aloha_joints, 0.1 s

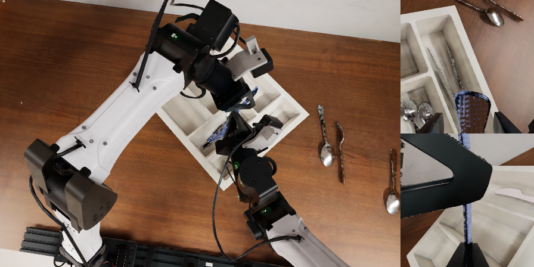R joints 38 85 28 44 21 41, 360 -46 183, 94 28 -21, 11 -81 -58, 4. L joints -28 120 117 -63 36 22, 391 -64 219, 0 -68 -73, -84 -40 37, 35. Camera 152 6 747, 26 4 -96, 15 -99 0
[-0.497, 2.101, 2.046, -1.091, 0.636, 0.388, 0.37, 0.658, 1.480, 0.489, 0.772, 0.359, 0.709, 0.04]

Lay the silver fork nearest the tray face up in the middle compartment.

[-0.492, 2.110, 2.053, -1.094, 0.638, 0.396, 0.00, 0.656, 1.478, 0.488, 0.769, 0.354, 0.709, 0.00]
